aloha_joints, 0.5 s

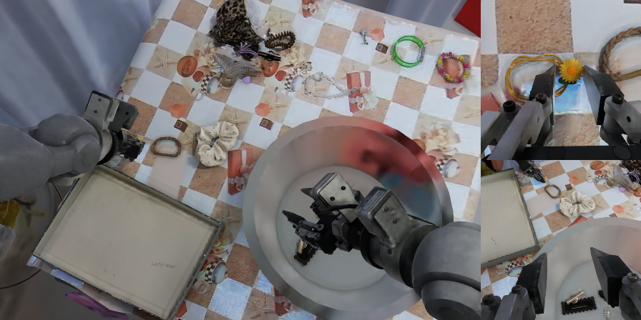R joints -126 -21 73 141 92 -23 24, 345 -67 264, 43 50 -75, 78 -63 3, 43. L joints -24 -47 102 -87 -106 15 -16, 533 237 12, 39 -16 -91, -38 -92 0, 25. Camera 133 11 1053, 33 1 -94, 3 -100 0
[-0.417, -0.812, 1.773, -1.515, -1.847, 0.258, -0.280, 0.28, -2.205, -0.374, 1.271, 2.468, 1.611, -0.407, 0.424, 0.49]

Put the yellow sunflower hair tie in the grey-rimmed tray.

[-0.458, -0.786, 1.771, -1.556, -1.852, 0.291, -0.289, 0.00, -2.205, -0.374, 1.271, 2.468, 1.611, -0.407, 0.424, 0.50]
